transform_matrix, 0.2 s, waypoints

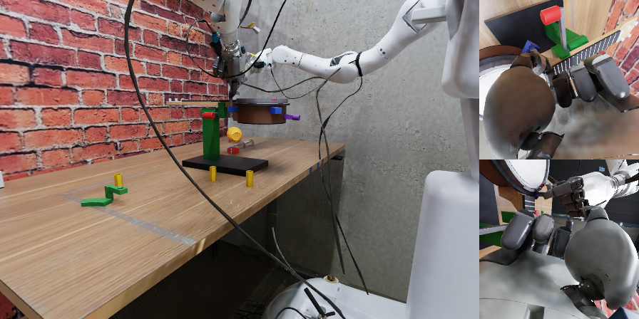R 572 2 352, -66 75 -10, -61 -44 66, 30, tips -66 -143 229, -61 -181 228, -30 -140 134, -6 -137 139, 10 -146 127. L 521 86 251, 23 12 -96, 59 -80 4, 11, tips -54 160 214, -54 180 216, -28 153 120, -7 157 116, 12 161 110. Camera 28 820 242, 52 -83 -22, -85 -53 0
right matrix: -0.447 -0.607 -0.657 0.572 -0.497 -0.442 0.747 0.002 -0.743 0.661 -0.104 0.352; gripper: 0.030; thumb: -0.066 -0.143 0.229; index: -0.061 -0.181 0.228; middle: -0.030 -0.140 0.134; ring: -0.006 -0.137 0.139; little: 0.010 -0.146 0.127
left matrix: 0.770 0.594 0.233 0.521 0.583 -0.803 0.124 0.086 0.261 0.041 -0.964 0.251; gripper: 0.011; thumb: -0.054 0.160 0.214; index: -0.054 0.180 0.216; middle: -0.028 0.153 0.120; ring: -0.007 0.157 0.116; little: 0.012 0.161 0.110

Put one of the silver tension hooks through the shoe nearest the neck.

right matrix: -0.447 -0.607 -0.657 0.572 -0.497 -0.441 0.747 0.002 -0.743 0.661 -0.105 0.352; gripper: 0.032; index: -0.061 -0.180 0.228
left matrix: 0.769 0.596 0.230 0.521 0.584 -0.802 0.125 0.086 0.259 0.038 -0.965 0.245; gripper: 0.000; thumb: -0.054 0.160 0.215
